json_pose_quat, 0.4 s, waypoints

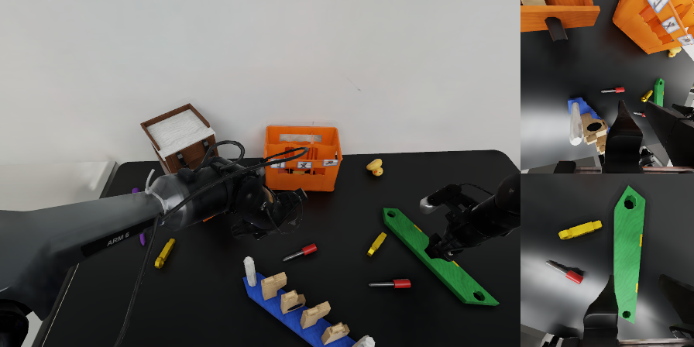R 299 -336 59, 15 8 -99, 47 -88 0, 67. L 306 15 157, 26 -34 -90, 26 -87 41, 34. Camera 27 36 628, 65 3 -76, -1 -100 -4
{"right": {"position": [0.299, -0.336, 0.059], "rotation": [0.022, -0.967, -0.241, -0.080], "gripper": 0.067}, "left": {"position": [0.306, 0.015, 0.157], "rotation": [0.194, 0.962, 0.159, 0.105], "gripper": 0.034}}

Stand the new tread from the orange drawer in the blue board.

{"right": {"gripper": 0.068}, "left": {"position": [0.365, 0.121, 0.168], "rotation": [-0.030, 0.943, 0.255, 0.211]}}
